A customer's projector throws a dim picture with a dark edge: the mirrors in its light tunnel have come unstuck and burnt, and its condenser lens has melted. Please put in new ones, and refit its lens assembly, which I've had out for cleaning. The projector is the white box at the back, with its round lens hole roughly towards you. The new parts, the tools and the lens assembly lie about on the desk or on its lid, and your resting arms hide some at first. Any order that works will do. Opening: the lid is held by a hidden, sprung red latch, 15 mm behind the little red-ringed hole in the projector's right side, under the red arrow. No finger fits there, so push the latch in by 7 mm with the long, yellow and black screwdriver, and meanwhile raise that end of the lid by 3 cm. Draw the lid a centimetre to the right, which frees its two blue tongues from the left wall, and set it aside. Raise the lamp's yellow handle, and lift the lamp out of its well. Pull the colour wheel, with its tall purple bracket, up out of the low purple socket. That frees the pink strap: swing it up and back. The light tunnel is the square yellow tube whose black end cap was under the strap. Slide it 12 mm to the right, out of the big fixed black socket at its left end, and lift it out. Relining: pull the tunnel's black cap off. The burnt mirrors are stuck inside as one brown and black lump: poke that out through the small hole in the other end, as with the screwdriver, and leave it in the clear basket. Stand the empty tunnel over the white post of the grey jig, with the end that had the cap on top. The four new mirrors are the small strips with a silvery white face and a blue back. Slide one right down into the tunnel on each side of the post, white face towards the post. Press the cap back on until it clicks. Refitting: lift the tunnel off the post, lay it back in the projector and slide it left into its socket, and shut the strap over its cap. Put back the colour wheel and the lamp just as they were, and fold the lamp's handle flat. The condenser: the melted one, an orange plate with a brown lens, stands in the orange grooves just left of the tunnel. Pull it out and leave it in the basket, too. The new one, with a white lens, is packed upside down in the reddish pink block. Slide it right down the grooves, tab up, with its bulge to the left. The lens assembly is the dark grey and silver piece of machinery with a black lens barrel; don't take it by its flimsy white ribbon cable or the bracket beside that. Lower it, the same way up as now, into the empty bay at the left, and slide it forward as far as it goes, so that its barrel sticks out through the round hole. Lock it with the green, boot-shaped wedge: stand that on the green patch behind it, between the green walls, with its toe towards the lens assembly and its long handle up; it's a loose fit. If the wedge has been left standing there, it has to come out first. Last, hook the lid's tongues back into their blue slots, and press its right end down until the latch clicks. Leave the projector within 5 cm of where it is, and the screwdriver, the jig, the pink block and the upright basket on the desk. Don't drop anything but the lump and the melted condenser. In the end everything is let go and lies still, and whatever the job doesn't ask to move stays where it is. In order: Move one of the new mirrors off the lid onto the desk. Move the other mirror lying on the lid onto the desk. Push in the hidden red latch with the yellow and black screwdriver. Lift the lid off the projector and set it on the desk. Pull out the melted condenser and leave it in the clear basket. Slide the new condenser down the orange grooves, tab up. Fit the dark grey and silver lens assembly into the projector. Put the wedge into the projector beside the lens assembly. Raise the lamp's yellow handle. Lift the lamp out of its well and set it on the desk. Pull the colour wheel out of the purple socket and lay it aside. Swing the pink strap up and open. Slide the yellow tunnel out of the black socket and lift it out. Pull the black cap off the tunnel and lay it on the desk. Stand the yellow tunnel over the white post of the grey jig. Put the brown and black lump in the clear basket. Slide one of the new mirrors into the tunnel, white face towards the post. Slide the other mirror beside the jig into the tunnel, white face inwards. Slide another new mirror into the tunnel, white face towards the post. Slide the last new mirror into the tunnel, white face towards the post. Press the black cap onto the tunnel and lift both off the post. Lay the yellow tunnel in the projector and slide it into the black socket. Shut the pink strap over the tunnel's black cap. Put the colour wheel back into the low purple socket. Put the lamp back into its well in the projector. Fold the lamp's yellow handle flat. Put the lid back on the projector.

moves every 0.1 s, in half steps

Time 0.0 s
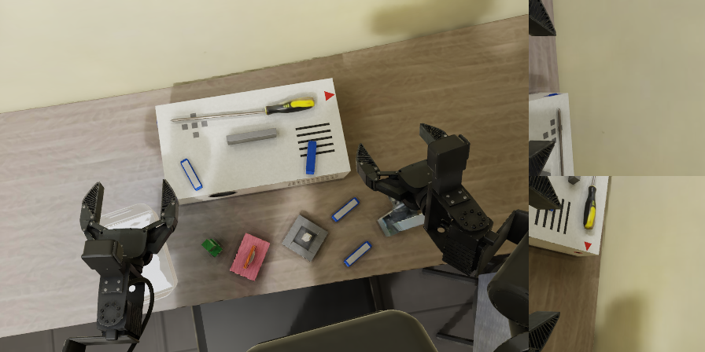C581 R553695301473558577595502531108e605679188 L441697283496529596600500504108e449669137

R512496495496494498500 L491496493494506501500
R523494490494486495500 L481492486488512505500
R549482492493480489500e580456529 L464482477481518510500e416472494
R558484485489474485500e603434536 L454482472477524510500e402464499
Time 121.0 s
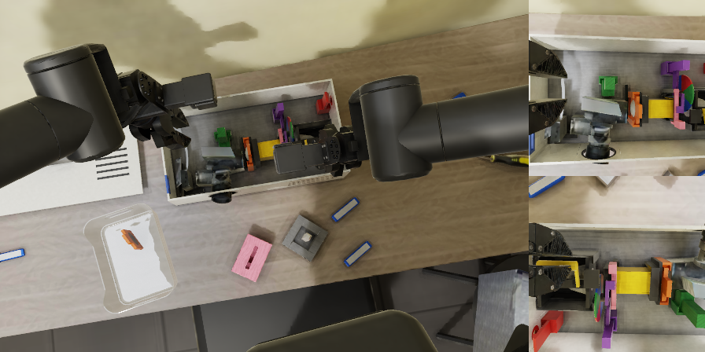C581 R525726297485598510484487598012e598614277 L460713303521598503516499401026e410600244

R501492506463500493500
R501492506465500493500
R502496504480500496507
R502500502494500497507
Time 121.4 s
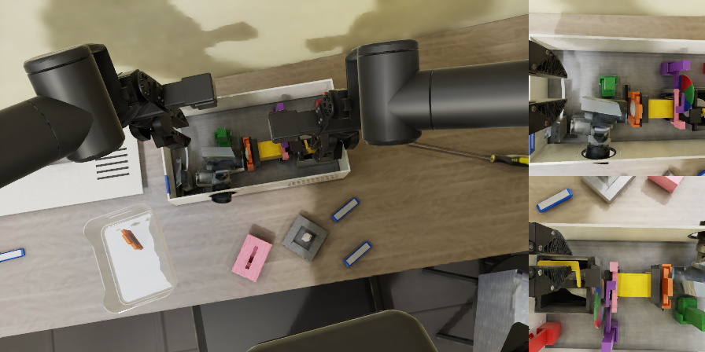C581 R525725298488599492484506598013e594611278 L460713303521598503516499401026e410600244

R500502498498500500506
hold
hold
hold
hold
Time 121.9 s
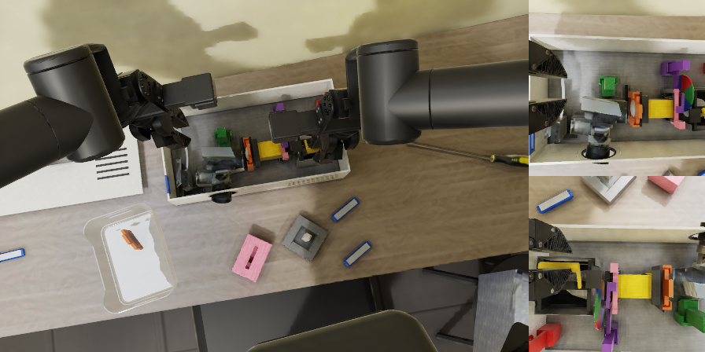C581 R526725298488599491484507598018e593611278 L460713303521598503516499401026e410600244

R498506502502500500500
R498510502
R498510502506498501500
R497510506508498501500
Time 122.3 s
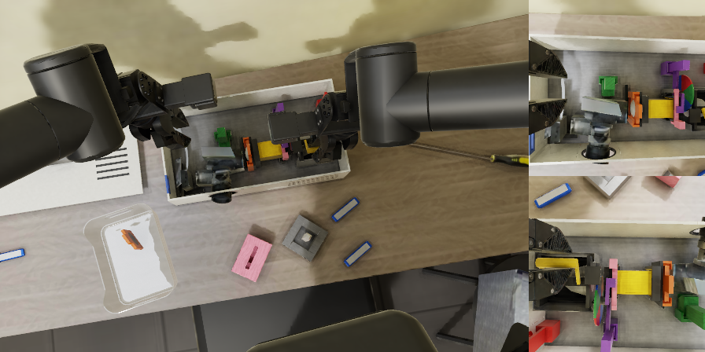C581 R525726299488599494484504599018e593611278 L460713303521598503516499401026e410600244

R497502506506500501500
R499496508
R497492508504500500500
R497488512506500501500
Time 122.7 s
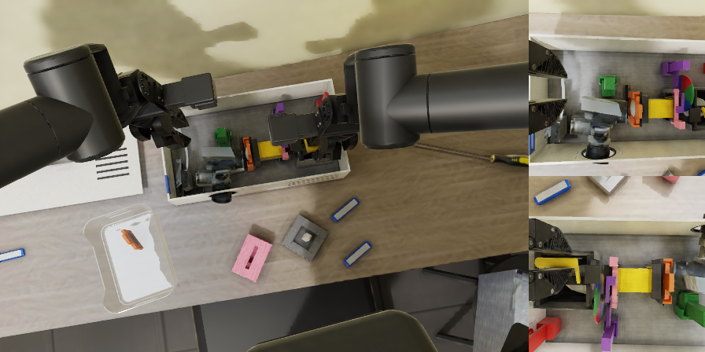C581 R525726300488599497484501599019e593612278 L460713303521598503516499401026e410600244

R497488516506500503500
R497488516506500503500
R496490518506500501500
R496490520508500501500
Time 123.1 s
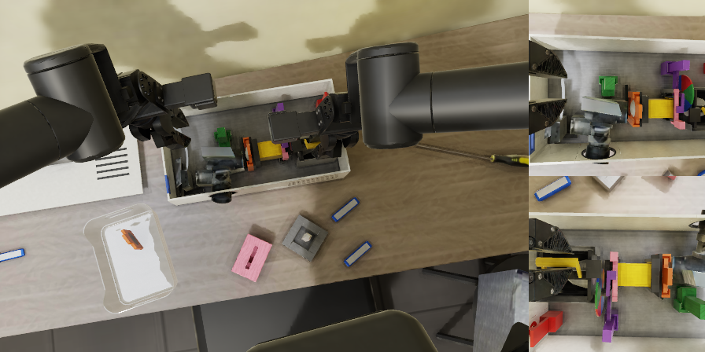C581 R525724302487599499484499599019e594611278 L460713303521598503516499401026e410600244

R496490520508500501500
R497494514506500501500
R497498506
hold
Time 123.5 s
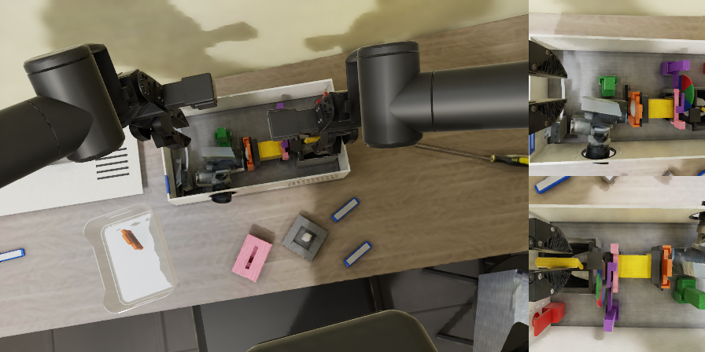C581 R525724304487599502484496599019e594610278 L460713303521598503516499401026e410600244

hold
hold
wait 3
R498500500502498500481
R498500500502498500481
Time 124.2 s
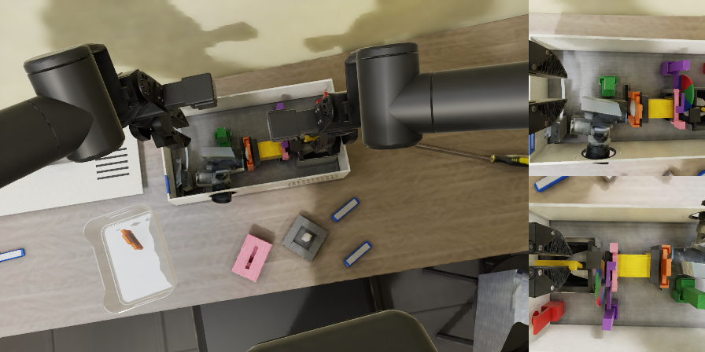C581 R524723304487599503484495599012e594610278 L460713303521598503516499401026e410600244

R500500500500500500488
R502500500500500500490
R502500500500500500490
R500500500500500500490
R500494502
R498486502
R496460504
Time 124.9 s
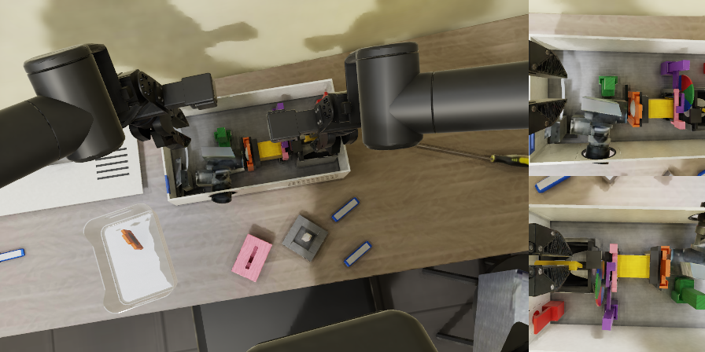C581 R524722304487599503483495598011e594609278 L460713303521598503516499401026e410600244

R495438506
R495420506
R497412506
R503408512504502502490
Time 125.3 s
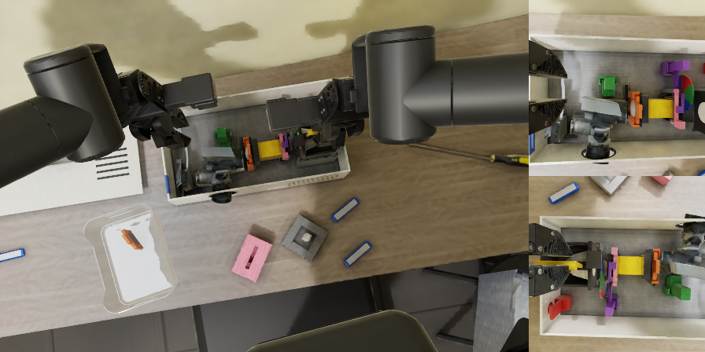C581 R524707304487599502484495599011e597601276 L460713303521598503516499401026e410600244

R510408519
R535414537502512500490
R555420555502518500490
R560446564502520500490
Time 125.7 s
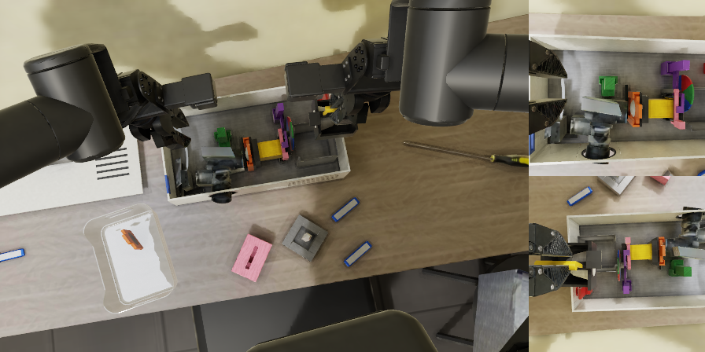C581 R532692311487599504491495599011e602594271 L460713303521598503516499401026e410600244

R559472560502520500490
R556488549500518500490
R552510547500516500490
R548530545502516500490
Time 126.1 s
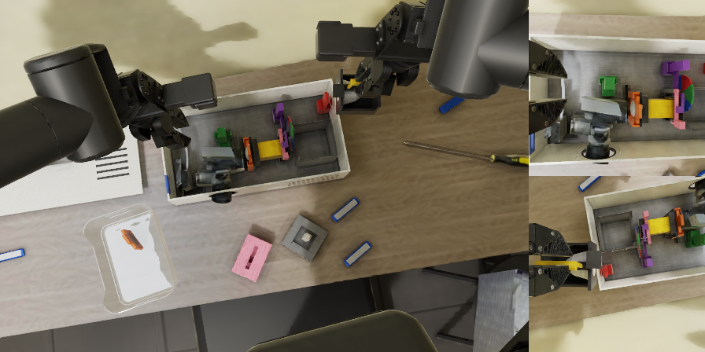C581 R542691321488599506503494600011e607594269 L460713303521598503516499401026e410600244

R549544541500516498490
R543552534498514500490
R537556532498512500490
R536562527498512500490
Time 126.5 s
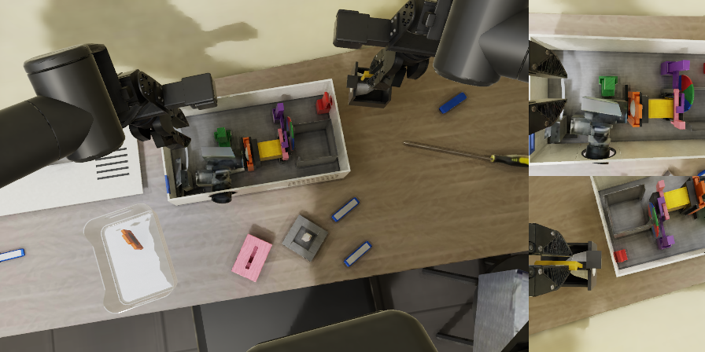C581 R550702328489599507512494599011e607600270 L460713303521598503516499401026e410600244

R523538516500506500490
R519542514500506500490
R518552520500506500490
R524560518498508498490
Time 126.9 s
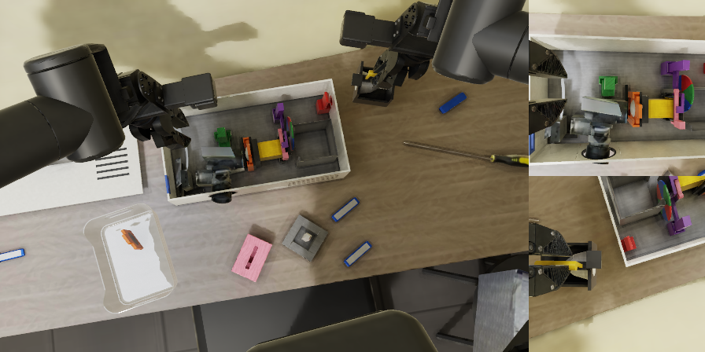C581 R554711331490599508516494598011e607605272 L460713303521598503516499401026e410600244

R517544512
R509536507
R506534505
R506532503500502500490
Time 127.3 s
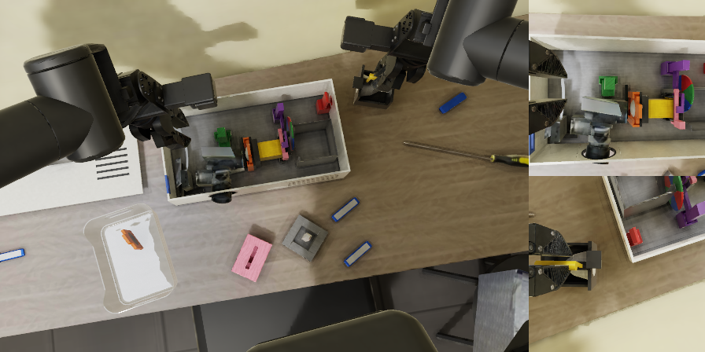C581 R556718333490599508518494598011e605608273 L460713303521598503516499401026e410600244

R504526502
R502520502
R500514502
R502512502
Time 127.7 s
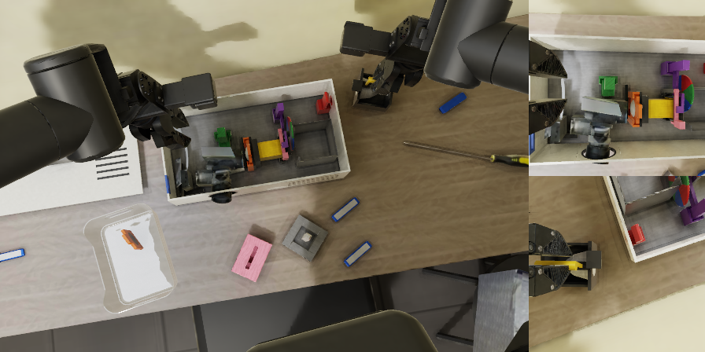C581 R557723333491599508518494598011e605611274 L460713303521598503516499401026e410600244

R502512504
R502514502
R502514502
R500508502
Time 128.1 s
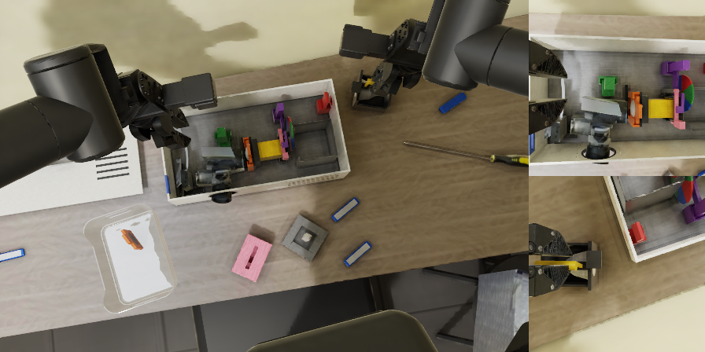C581 R557725333491599508518494598011e604612274 L460713303521598503516499401026e410600244

hold
hold
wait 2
R502500500500502500518
R500500500500502500518
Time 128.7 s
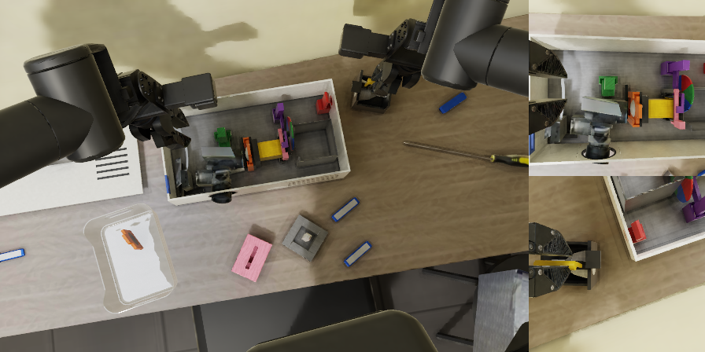C581 R557725333491599508519494598017e604613274 L460713303521598503516499401026e410600244

R500500500500500500515
R502500500500500500506
hold
hold
